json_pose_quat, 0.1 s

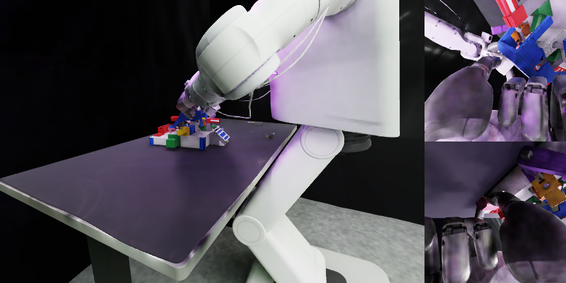R 581 -121 53, -7 50 -87, -99 -16 -1, 15, tips -36 -84 195, -34 -105 195, -18 -75 99, 1 -78 90, 19 -87 80. L 455 20 151, 15 -85 -51, 96 26 -14, 17, tips -41 83 194, -40 109 195, -17 75 101, 3 76 93, 21 82 84. Camera -30 775 243, 47 -85 -26, -88 -48 0
{"right": {"position": [0.581, -0.121, 0.053], "rotation": [0.172, -0.737, 0.624, 0.194], "gripper": 0.015, "thumb": [-0.036, -0.084, 0.195], "index": [-0.034, -0.105, 0.195], "middle": [-0.018, -0.075, 0.099], "ring": [0.001, -0.078, 0.090], "little": [0.019, -0.087, 0.080]}, "left": {"position": [0.455, 0.020, 0.151], "rotation": [0.352, 0.502, 0.710, -0.346], "gripper": 0.017, "thumb": [-0.041, 0.083, 0.194], "index": [-0.040, 0.109, 0.195], "middle": [-0.017, 0.075, 0.101], "ring": [0.003, 0.076, 0.093], "little": [0.021, 0.082, 0.084]}}

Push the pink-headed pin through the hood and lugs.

{"right": {"rotation": [0.171, -0.737, 0.624, 0.194], "gripper": 0.000, "thumb": [-0.036, -0.083, 0.196]}, "left": {"position": [0.455, 0.020, 0.148], "rotation": [0.353, 0.502, 0.710, -0.346], "gripper": 0.000, "thumb": [-0.041, 0.083, 0.195]}}
